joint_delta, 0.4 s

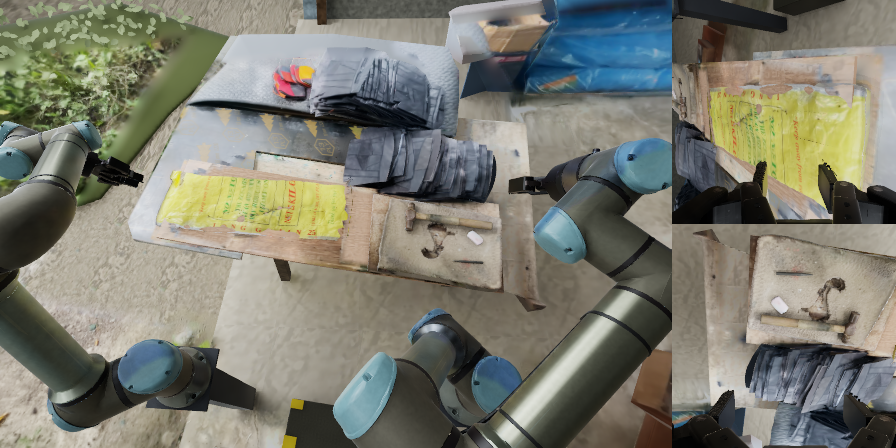R joints 45 -127 110 -96 -71 -41, 376 -444 423, 48 0 -88, -1 100 -1, 88. L joints 118 -63 86 -90 -134 40, 524 602 175, 6 -75 -66, 6 67 -74, 46. Camera -106 -37 1087, 49 2 -87, 5 -100 0

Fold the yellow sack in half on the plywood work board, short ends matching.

L517693336662462620489
